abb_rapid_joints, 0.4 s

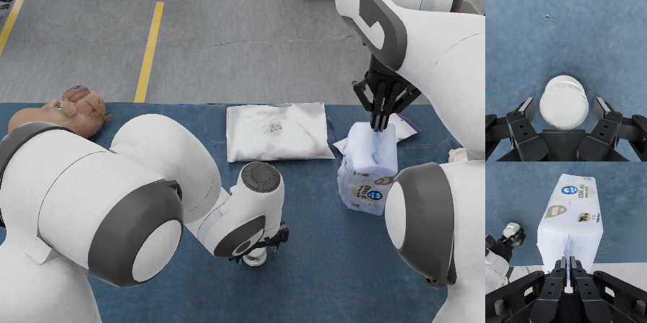R joints 23 8 -22 -100 5 83 -44, 487 -226 335, -42 3 -91, -4 -100 -1, 4. L joints -16 12 -18 -152 13 163 -113, 334 0 35, 0 0 -100, 38 -92 0, 73. Camera -107 14 1068, 56 2 -83, 4 -100 0
T_ROB_R: MoveAbsJ [22.6,8.2,-22.4,-100.5,4.7,83.1,-44.1], vmax, fine, tool0;
T_ROB_R: g_MoveTo 3.8;
T_ROB_L: MoveAbsJ [-16.0,12.0,-17.9,-152.2,12.8,163.1,-113.4], vmax, fine, tool0;
T_ROB_L: g_MoveTo 72.7;

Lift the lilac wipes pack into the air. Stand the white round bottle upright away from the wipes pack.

T_ROB_R: MoveAbsJ [22.7,8.3,-22.4,-100.2,4.7,82.6,-43.9], vmax, fine, tool0;
T_ROB_R: g_MoveTo 0.1;
T_ROB_L: MoveAbsJ [-16.6,12.6,-17.2,-152.0,13.6,163.4,-113.9], vmax, fine, tool0;
